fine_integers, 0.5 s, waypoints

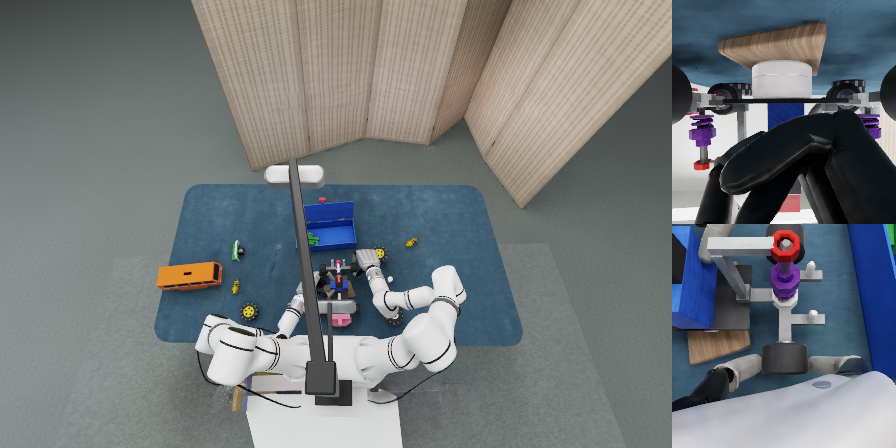R 372 -86 47, -1 51 -86, 100 1 -1, 42, tips -2 89 131, -16 126 153, -14 79 81, -30 80 71, -46 83 61. L 285 5 80, 2 -95 -31, 100 2 1, 30, tips 0 91 124, 20 120 148, 18 80 81, 34 81 71, 54 79 71. Camera -100 -13 1288, 48 0 -88, -2 -100 -1
37187,-8576,4734,-19107,-19241,-5115,4227,-249,8914,13099,-1559,12560,15266,-1395,7929,8090,-3032,7971,7065,-4586,8296,6110,28533,456,7967,14186,14428,-10267,2955,-11,9060,12373,2042,11956,14762,1790,7977,8145,3351,8085,7063,5435,7938,7092

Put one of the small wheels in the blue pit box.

37195,-11458,4627,-19136,-19247,-5098,0,-255,8880,13137,-1560,12554,15265,-1395,7929,8090,-3032,7972,7064,-4589,8294,6115,28375,436,7874,14242,14487,-10311,0,-4,9043,12400,2045,11895,14745,1790,7977,8144,3350,8086,7061,5433,7938,7088
